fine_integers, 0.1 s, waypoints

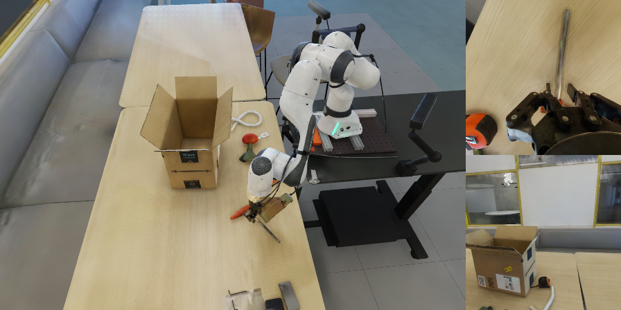R 444 476 19, -2 -1 -100, 79 62 -2, 41. Camera 578 1097 1104, -4 -67 -74, -100 6 0
44356,47649,1923,-13695,-28139,244,4147

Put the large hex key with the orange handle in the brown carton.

44764,48048,1435,-13857,-28151,-9,153
